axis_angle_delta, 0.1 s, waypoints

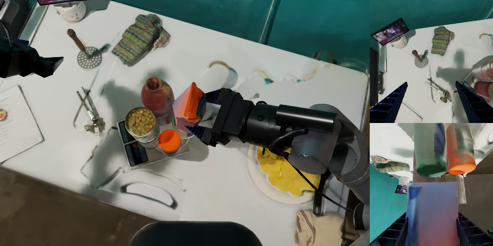R 369 -31 237, 31 76 -58, -93 37 -1, 68. L 488 301 318, 56 -26 -79, -43 -90 0, 89. Camera 183 -14 910, 23 0 -97, 0 -100 0

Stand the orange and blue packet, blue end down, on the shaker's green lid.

right position: 0.2 1.1 -1.6; rotation: -0.32 0.81 0.49 0.1; gripper: 2.8
left position: 0.0 0.0 0.0; rotation: 0.12 0.41 -0.91 0.9; gripper: 9.0
